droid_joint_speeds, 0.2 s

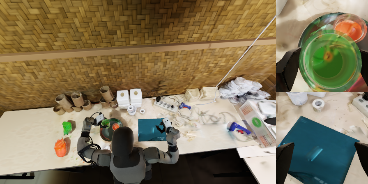R joints -8 -46 -47 -40 8 81 77, 236 -264 193, 70 37 -61, 42 -90 -7, 82. L joints -48 73 -24 17 -30 19 -78, 305 201 138, 20 -68 -70, -96 -30 2, 72. Camera -115 -58 1088, 61 -4 -79, -7 -100 -1

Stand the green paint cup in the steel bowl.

[0.00, 0.00, 0.00, 0.00, 0.00, 0.00, 0.00, 0.00, -0.04, -0.04, -0.03, -0.03, 0.02, 0.01, 0.00, 0.36]
